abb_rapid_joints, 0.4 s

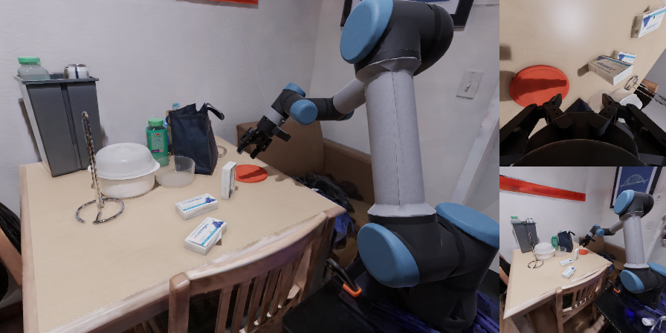R joints -205 -62 98 -130 -56 151, 688 -18 121, 29 49 -82, -16 87 46, 85. Camera -61 643 526, 67 -61 -41, -65 -76 6
MoveAbsJ [-204.9,-61.9,97.9,-130.0,-55.7,151.5], vmax, fine, tool0;
g_MoveTo 84.8;

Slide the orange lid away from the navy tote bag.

MoveAbsJ [-206.4,-46.1,75.9,-106.9,-53.7,159.7], vmax, fine, tool0;
g_MoveTo 85.0;
